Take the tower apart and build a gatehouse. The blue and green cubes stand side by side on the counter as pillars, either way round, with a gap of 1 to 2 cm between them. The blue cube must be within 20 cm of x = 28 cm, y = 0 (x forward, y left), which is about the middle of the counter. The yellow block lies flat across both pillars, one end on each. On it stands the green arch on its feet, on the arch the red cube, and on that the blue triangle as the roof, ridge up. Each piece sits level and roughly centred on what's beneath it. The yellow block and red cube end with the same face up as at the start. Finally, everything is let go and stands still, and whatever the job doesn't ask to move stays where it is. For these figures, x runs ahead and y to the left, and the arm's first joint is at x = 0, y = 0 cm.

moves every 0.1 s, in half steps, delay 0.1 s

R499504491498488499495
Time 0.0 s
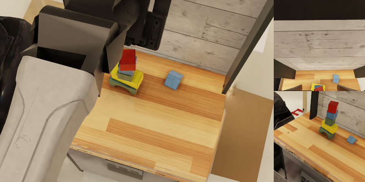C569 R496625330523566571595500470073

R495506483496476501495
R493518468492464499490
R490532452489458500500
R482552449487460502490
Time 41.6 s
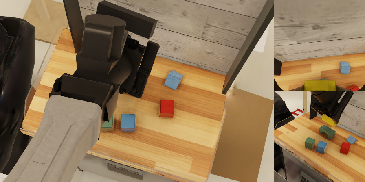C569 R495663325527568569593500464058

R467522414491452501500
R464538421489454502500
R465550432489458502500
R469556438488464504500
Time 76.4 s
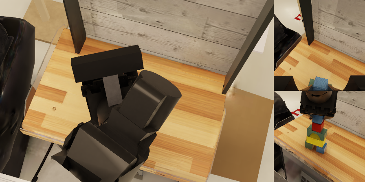C569 R489652305483564575597500522030

hold
hold
R501504498498502499532
R501506498498502499532
R501506498498502499523
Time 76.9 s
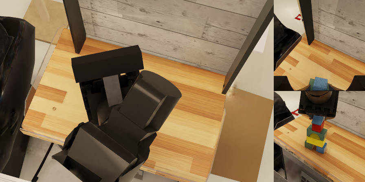C569 R489652305483564575597500522060

R500502500
R503490497
R505482493
R506470489
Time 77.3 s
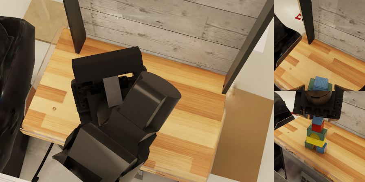C569 R488653305482564575597500522062

R505458485
R506446483
R500444481
R489442466500496500512
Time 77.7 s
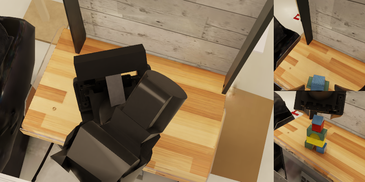C569 R491647303485564575598499520062

R479442452499496502512
R475450446499496502508
R470462449499496504500
R469474455496494505500
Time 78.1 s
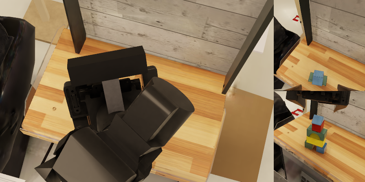C569 R490640298487564576598497519074

R473480463496494505500
R477480470499494504500
R479480475
R480480478
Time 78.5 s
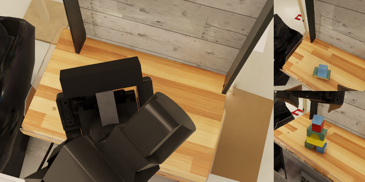C569 R488639293485565575598500520074

R482478479
R484476479
R486478485
R486482491
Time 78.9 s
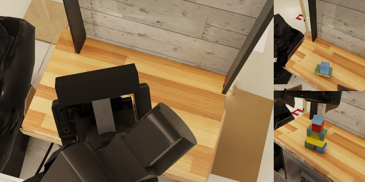C569 R487637290484565575598500520074

R487486493
R489486496
R491486497
R492486497
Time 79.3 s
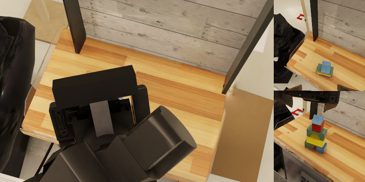C569 R486637290483565574598501521074

R494486498
R496490499
R498496499
hold
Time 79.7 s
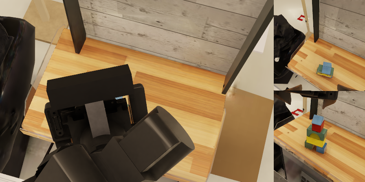C569 R486635290483564575597500522074

hold
hold
hold
hold
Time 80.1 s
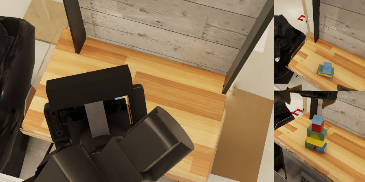C569 R486635290483564575597500522074

hold
hold
hold
hold
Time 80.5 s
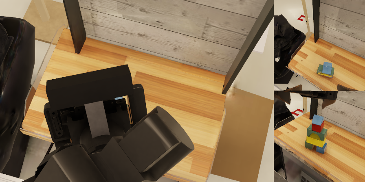C569 R486635290483564575597500522074

hold
hold
hold
hold
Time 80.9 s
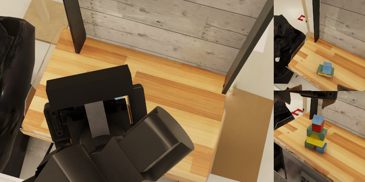C569 R486635290483564575597500522074

done
